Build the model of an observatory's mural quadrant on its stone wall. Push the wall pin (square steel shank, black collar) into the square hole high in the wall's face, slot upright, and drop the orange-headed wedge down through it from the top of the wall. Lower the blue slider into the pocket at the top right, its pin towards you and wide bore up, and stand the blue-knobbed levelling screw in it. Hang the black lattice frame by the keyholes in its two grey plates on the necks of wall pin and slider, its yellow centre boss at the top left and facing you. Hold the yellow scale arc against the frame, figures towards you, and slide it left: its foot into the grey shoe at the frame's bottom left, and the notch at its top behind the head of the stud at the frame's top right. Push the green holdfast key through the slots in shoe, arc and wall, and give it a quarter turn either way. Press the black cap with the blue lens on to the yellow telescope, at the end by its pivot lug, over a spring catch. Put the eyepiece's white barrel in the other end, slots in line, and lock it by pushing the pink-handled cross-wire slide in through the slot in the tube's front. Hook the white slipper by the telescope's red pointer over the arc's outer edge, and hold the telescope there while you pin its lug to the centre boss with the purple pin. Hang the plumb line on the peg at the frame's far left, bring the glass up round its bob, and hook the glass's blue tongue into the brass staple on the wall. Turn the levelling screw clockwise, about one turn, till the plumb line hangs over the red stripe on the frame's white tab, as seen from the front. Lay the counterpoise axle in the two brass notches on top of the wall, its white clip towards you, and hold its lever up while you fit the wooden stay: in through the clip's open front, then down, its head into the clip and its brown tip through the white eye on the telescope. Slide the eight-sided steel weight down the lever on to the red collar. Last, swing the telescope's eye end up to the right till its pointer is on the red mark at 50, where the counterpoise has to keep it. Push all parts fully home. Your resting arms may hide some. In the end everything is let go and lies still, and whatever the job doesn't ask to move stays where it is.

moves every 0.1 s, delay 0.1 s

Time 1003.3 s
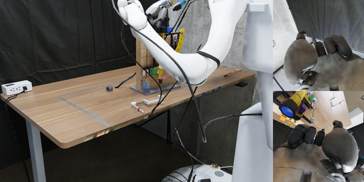C519 R518544583501599483580489441044e616516638 L487494584505537593433432531030e546559470

R497523480503499504500e494537480 L488475499499498510500
R502535470502498502500e495544476 L487467498500498512500
R504529478 L491477498500499509500
R504529482500500501494 L496490498500499504500
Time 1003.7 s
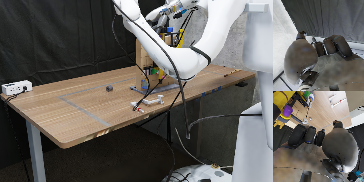C519 R517552575493599488581498441042e615529631 L483485584498538592442424530030e539555471

R500529484501502506494 L499498499
R504540476501501505500
R504530483
R503530488498503503500e518539477
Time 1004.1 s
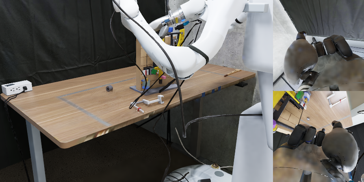C519 R516562569485598490579506440037e619543622 L482485584497538592442424530030e538555471

R499532493497506507500e530551469
R505546487496506505500
R505533491497504502500
R506532495495504499500e529532471
